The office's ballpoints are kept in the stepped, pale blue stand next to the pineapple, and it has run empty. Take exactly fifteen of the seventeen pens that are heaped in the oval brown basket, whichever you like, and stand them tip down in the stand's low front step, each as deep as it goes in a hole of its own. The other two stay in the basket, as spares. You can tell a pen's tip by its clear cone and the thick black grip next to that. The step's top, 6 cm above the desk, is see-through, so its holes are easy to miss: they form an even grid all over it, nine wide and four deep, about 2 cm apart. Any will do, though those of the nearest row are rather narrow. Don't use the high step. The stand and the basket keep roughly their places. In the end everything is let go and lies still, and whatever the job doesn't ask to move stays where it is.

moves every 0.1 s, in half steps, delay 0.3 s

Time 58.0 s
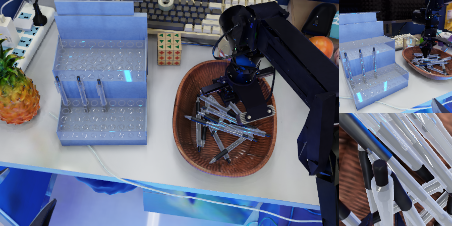C556 R544669373498600504407500464020 L456630305551502586586500449088

R500502502
R500502502500498500480
R500502502500498500480
R502504498500498498491
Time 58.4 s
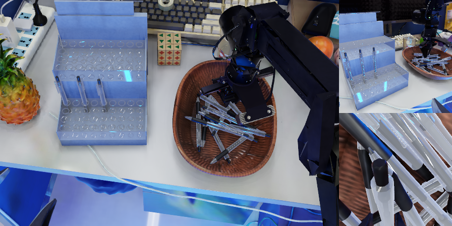C556 R543669374498600504407499464015 L456630305551502586586500449088

R502502498500500498491
R504502498498500498491
R502494498
R502486500
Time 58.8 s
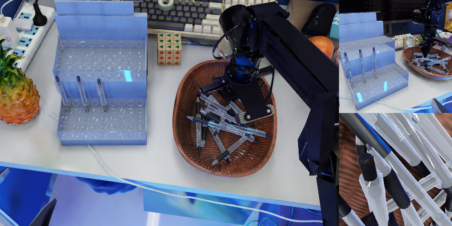C556 R543669374497600505407499463010 L456630305551502586586500449088

R502474498
R502462500
R500448502504496500491
R500440500504492502491
